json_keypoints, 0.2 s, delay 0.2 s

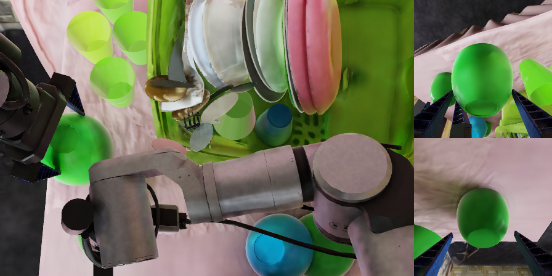R 229 180 67, -1 20 -98, -100 -2 1, 103. L 368 231 114, -8 -20 -98, 94 -34 0, 102. Camera 179 6 974, 22 0 -98, -1 -100 0
{"right": {"points": [229.9, 156.0, 184.2, 289.9, 182.0, 66.3, 167.2, 179.0, 67.1]}, "left": {"points": [376.6, 254.1, 231.1, 425.1, 209.6, 113.6, 310.0, 251.4, 114.0]}}

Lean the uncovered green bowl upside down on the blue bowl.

{"right": {"points": [230.0, 155.7, 166.3, 290.1, 181.5, 48.5, 167.2, 178.4, 49.2]}, "left": {"points": [376.6, 254.2, 231.3, 406.2, 216.5, 113.9, 329.2, 244.6, 114.1]}}
